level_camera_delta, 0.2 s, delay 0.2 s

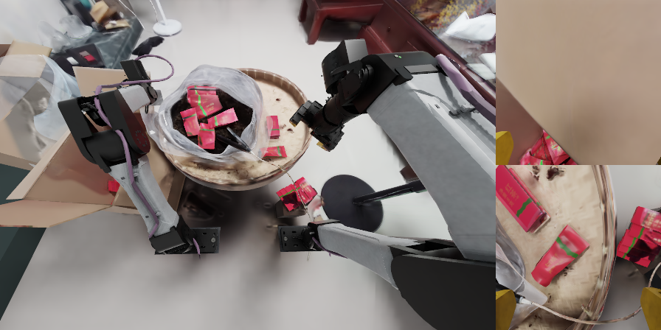R 190 359 268, 0 95 32, 77 20 -61, 84. L -466 468 531, -64 55 53, 76 40 51, 92. Camera 990, 1 91 41, 100 -1 0

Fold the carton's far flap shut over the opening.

R500500500500500500501 L504486529499504513500
